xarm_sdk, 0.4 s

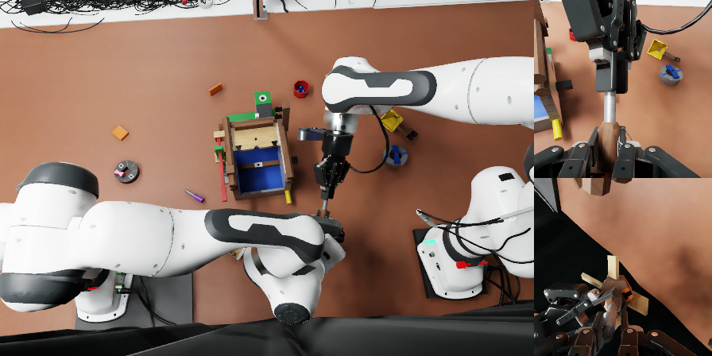R 126 -143 238, -80 19 -57, 28 -73 -63, 22. L 77 -129 204, 69 -33 -64, -31 -94 15, 23. Camera -165 28 1171, 35 -1 -94, -6 -100 -1
right.set_servo_cartesian([125.7, -142.7, 237.9, -132.3, 31.9, 51.3])
right.set_gripper_position(213)
left.set_servo_cartesian([77.2, -129.1, 203.5, 167.0, -49.0, -8.7])
left.set_gripper_position(222)

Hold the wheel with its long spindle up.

right.set_servo_cartesian([125.1, -141.7, 238.4, -132.1, 31.9, 51.3])
right.set_gripper_position(2)
left.set_servo_cartesian([76.8, -129.3, 203.4, 166.8, -48.9, -8.5])
left.set_gripper_position(36)
